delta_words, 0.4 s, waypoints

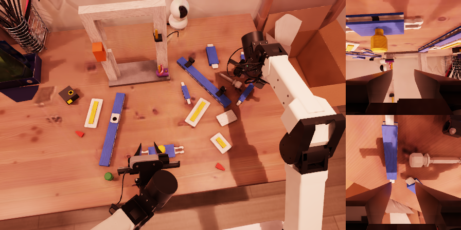R 283 689 451, 21 92 33, -82 -2 57, 37. L -73 657 183, -13 41 90, -99 -5 -12, 39. Camera 752, 0 91 40, 100 0 0

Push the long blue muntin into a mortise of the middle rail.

R right 20 down 17 near 11 tipnear 3 cw 3 tipleft 1 close 1 L right 36 down 19 near 12 tipaway 4 ccw 1 tipright 2 close 1
